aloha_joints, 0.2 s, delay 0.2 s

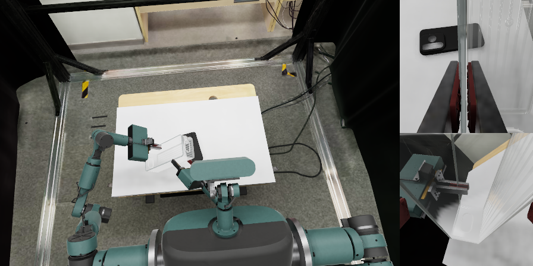R joints 130 -125 37 77 -53 -32 -102, 365 126 214, 77 57 -28, 21 -65 -73, 86. L joints -158 -74 112 -98 -64 88 55, 462 235 160, 2 -72 -69, -100 -3 0, 3. Camera 32 56 1288, 39 -1 -92, -8 -100 -2
[-2.761, -1.294, 1.951, -1.716, -1.124, 1.535, 0.964, 0.03, 2.277, -2.180, 0.648, 1.345, -0.927, -0.556, -1.781, 1.00]

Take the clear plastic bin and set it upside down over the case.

[-2.761, -1.294, 1.951, -1.716, -1.124, 1.535, 0.964, 0.00, 2.297, -2.189, 0.660, 1.322, -0.926, -0.550, -1.776, 1.00]
